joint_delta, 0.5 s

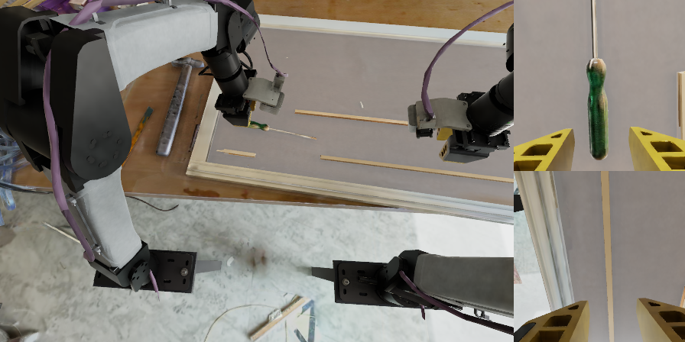R joints -18 89 72 -74 0 -102, 251 -330 127, -1 1 -100, 100 -10 -1, 32. L joints -24 119 94 -63 13 78, 353 52 59, -6 -22 -97, -98 21 2, 37. Camera 27 -8 545, 35 6 -93, 5 -100 -4

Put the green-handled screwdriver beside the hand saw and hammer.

R500500500500500500501 L499514470551500503501
